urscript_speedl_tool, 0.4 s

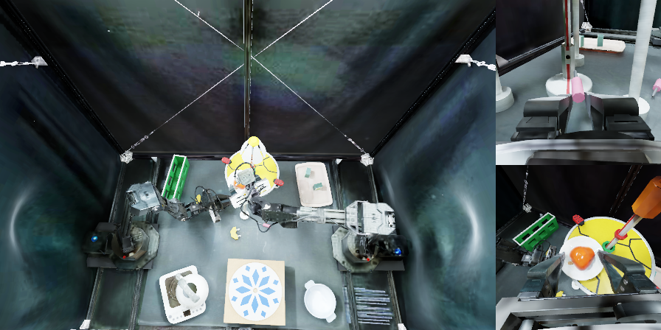R -19 998 407, -41 55 73, 87 -2 49, 66. L -64 1196 403, 91 19 37, 38 -1 -93, 12. Camera 1250, 1 90 43, 100 -1 0

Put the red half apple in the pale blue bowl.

speedl(in_tool([0.000, 0.000, 0.000, 0.00, 0.00, 0.00]), a=5) # right
rq_move(0) # right
speedl(in_tool([-0.049, 0.086, -0.095, -0.01, -0.12, 0.00]), a=5) # left
rq_move(255) # left
